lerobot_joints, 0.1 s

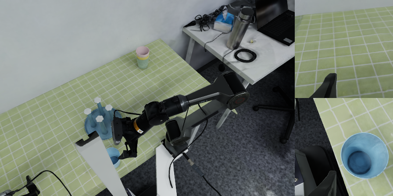R joints 67 48 -26 0 35 0, 90 -94 161, 24 54 -81, 91 -41 0, 100. L joints 2 1 2 -12 21 15, 176 285 146, 93 -6 -37, -8 -99 -6, 100. Camera -208 -3 878, 46 -34 -82, -59 -81 0
{"right_j1.pos": 67.0, "right_j2.pos": 48.3, "right_j3.pos": -25.9, "right_j4.pos": 0.0, "right_j5.pos": 34.6, "right_j6.pos": -0.4, "right_grip.pos": 100, "left_j1.pos": 2.1, "left_j2.pos": 1.1, "left_j3.pos": 2.4, "left_j4.pos": -12.5, "left_j5.pos": 21.2, "left_j6.pos": 15.4, "left_grip.pos": 100}

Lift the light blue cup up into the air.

{"right_j1.pos": 69.0, "right_j2.pos": 50.6, "right_j3.pos": -27.7, "right_j4.pos": -0.1, "right_j5.pos": 35.3, "right_j6.pos": -0.3, "right_grip.pos": 100, "left_j1.pos": 2.1, "left_j2.pos": 1.1, "left_j3.pos": 2.4, "left_j4.pos": -12.5, "left_j5.pos": 21.2, "left_j6.pos": 15.4, "left_grip.pos": 100}
